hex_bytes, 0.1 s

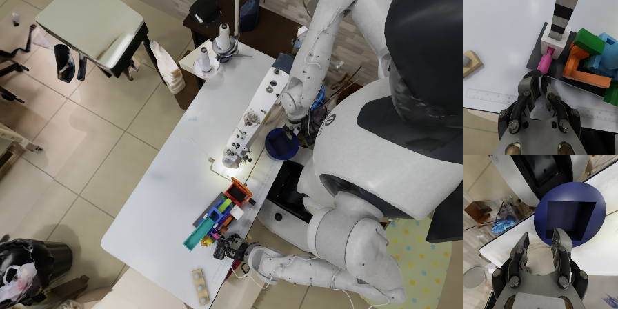R 269 916 327, 19 97 -17, -87 8 -49, 47. L -39 987 -123, -72 65 26, 34 0 94, 0. Camera 1017, 0 97 24, 100 0 0

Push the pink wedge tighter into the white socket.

8008008008008008009927D07D07DB81A7E5800FFF
